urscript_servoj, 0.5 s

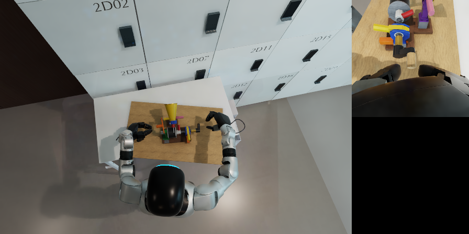R joints -39 -43 26 34 -5 4 22, 382 -173 102, -7 71 -70, 99 15 6, 25, tips -27 68 135, -27 100 127, -55 42 57. L joints -24 20 8 -2 11 77 -40, 321 126 112, 27 -96 -2, 74 22 -63, 24, tips 26 65 128, 31 99 127, 56 43 50. Camera -14 -21 1181, 36 2 -93, 8 -100 1
servoj([-0.6851, -0.7543, 0.4576, 0.5978, -0.0787, 0.0726, 0.3862]) # right
rq_move(187) # right
set_thumb([-0.027, 0.068, 0.135]) # right
set_index([-0.027, 0.100, 0.127]) # right
set_middle([-0.055, 0.042, 0.057]) # right
servoj([-0.4144, 0.3427, 0.1360, -0.0284, 0.1952, 1.3411, -0.6973]) # left
rq_move(189) # left
set_thumb([0.026, 0.065, 0.128]) # left
set_index([0.031, 0.099, 0.127]) # left
set_middle([0.056, 0.043, 0.050]) # left

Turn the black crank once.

servoj([-0.6996, -0.7483, 0.4686, 0.6037, -0.0848, 0.0630, 0.3904]) # right
rq_move(169) # right
set_thumb([-0.027, 0.069, 0.135]) # right
servoj([-0.5014, 0.2913, 0.1346, 0.0795, 0.1982, 1.3456, -0.6723]) # left
rq_move(173) # left
